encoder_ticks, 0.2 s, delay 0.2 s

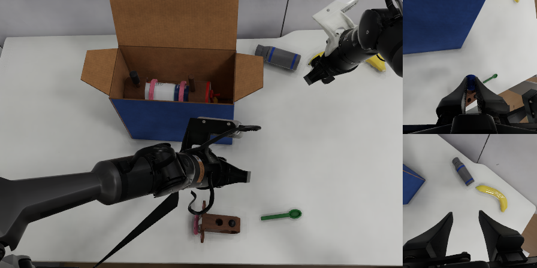R joints 6 107 -81 5 46 -32, 439 -240 160, 32 12 -94, 56 -82 8, 54. L joints -57 98 -54 11 24 -55, 222 -16 130, 28 -37 -89, -23 -92 31, 15. Camera -11 -21 851, 40 5 -92, 1 -100 -5
2113,3267,1132,2107,2575,1689,54,1396,3161,1429,2174,2316,1421,15

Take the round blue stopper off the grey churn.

2158,3358,1054,1983,2553,1631,54,1324,3301,1352,2546,2292,1170,9
